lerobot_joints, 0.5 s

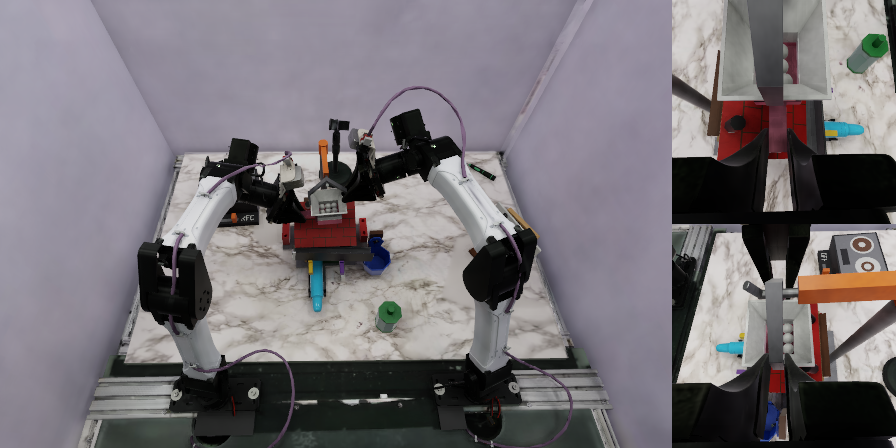R joints 22 116 119 -56 -62 -47, 379 0 281, -7 93 -36, 100 6 -5, 12. L joints -10 105 94 -54 61 59, 370 106 211, 3 -89 -45, -100 -7 5, 16. Camera -158 45 954, 56 -2 -83, -2 -100 2
{"right_j1.pos": 22.2, "right_j2.pos": 115.5, "right_j3.pos": 119.2, "right_j4.pos": -56.0, "right_j5.pos": -62.3, "right_j6.pos": -46.7, "right_grip.pos": 14, "left_j1.pos": -10.3, "left_j2.pos": 105.0, "left_j3.pos": 93.7, "left_j4.pos": -53.9, "left_j5.pos": 61.0, "left_j6.pos": 59.1, "left_grip.pos": 18}

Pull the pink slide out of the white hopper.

{"right_j1.pos": 22.2, "right_j2.pos": 115.6, "right_j3.pos": 119.2, "right_j4.pos": -56.5, "right_j5.pos": -62.2, "right_j6.pos": -46.9, "right_grip.pos": 0, "left_j1.pos": -6.6, "left_j2.pos": 106.3, "left_j3.pos": 95.0, "left_j4.pos": -63.1, "left_j5.pos": 64.0, "left_j6.pos": 67.8, "left_grip.pos": 0}
